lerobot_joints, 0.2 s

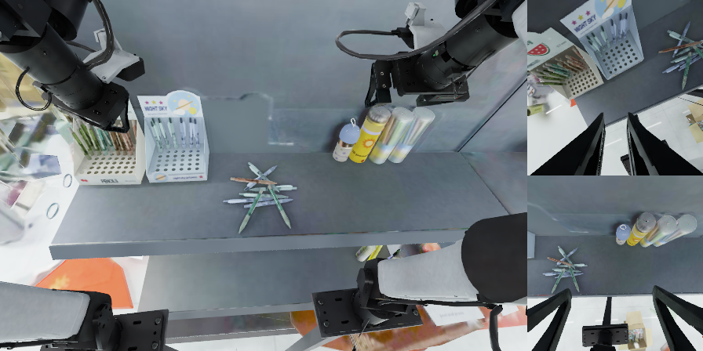R joints -13 76 98 -83 -6 -11, 274 -295 317, 49 -1 -87, -1 -100 0, 98. L joints -9 81 92 -79 0 21, 295 205 268, 37 -6 -93, -47 -87 -13, 28. Camera -84 -1 565, 62 -11 -77, -11 -99 5
{"right_j1.pos": -12.7, "right_j2.pos": 75.9, "right_j3.pos": 97.9, "right_j4.pos": -83.2, "right_j5.pos": -5.7, "right_j6.pos": -10.6, "right_grip.pos": 100, "left_j1.pos": -8.8, "left_j2.pos": 81.0, "left_j3.pos": 92.2, "left_j4.pos": -79.2, "left_j5.pos": 0.2, "left_j6.pos": 20.8, "left_grip.pos": 28}

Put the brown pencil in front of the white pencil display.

{"right_j1.pos": -12.7, "right_j2.pos": 75.9, "right_j3.pos": 97.9, "right_j4.pos": -83.2, "right_j5.pos": -5.7, "right_j6.pos": -10.6, "right_grip.pos": 100, "left_j1.pos": -19.1, "left_j2.pos": 87.5, "left_j3.pos": 89.9, "left_j4.pos": -74.2, "left_j5.pos": -0.9, "left_j6.pos": 34.2, "left_grip.pos": 28}
